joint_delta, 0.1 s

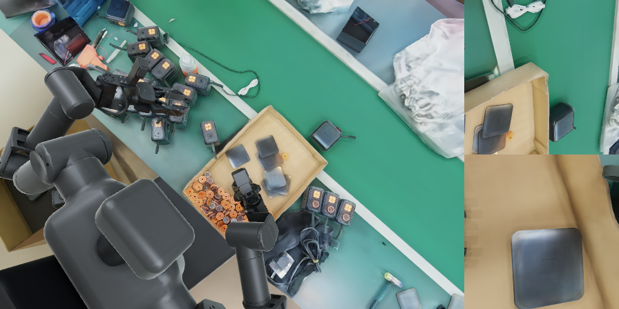R joints -15 -36 53 -128 8 68 44, 299 -17 25, 8 46 -88, 98 -18 -1, 25. L joints 41 18 53 -153 59 72 -25, 283 285 223, 68 -46 -57, -27 -88 38, 48. Camera 229 -59 1209, 8 12 -99, 81 -58 0

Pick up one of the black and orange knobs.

R501498498497502499499487 L424523501566647572585497
